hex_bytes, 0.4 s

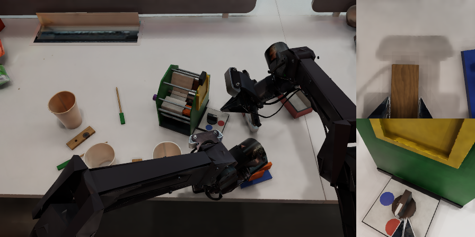R 105 657 483, -79 61 -3, -3 1 100, 0. L 50 685 303, -6 90 42, 98 -1 18, 25. Camera 711, -3 82 57, 100 4 0

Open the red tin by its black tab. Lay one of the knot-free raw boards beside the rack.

7637E58E67FB80880BFFF7E780B82780581E7FC90F
